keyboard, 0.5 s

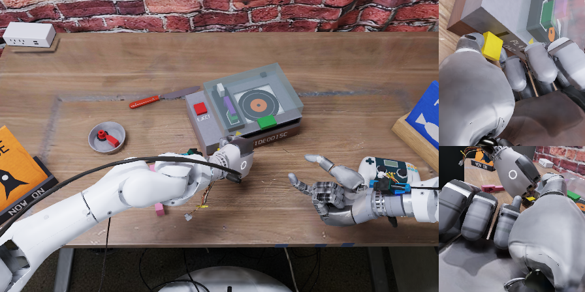R 172 702 384, -84 -30 46, 49 -79 38, 43, tips -63 -138 235, -60 -191 236, -28 -145 134, -8 -148 133, 10 -153 129. L 11 823 495, -30 53 80, 94 0 35, 24, tips -67 149 218, -66 183 218, -32 146 134, -10 144 129, 6 152 117. Camera 880, 0 85 53, 100 0 0

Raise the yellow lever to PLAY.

R> z2 L> r14 x9
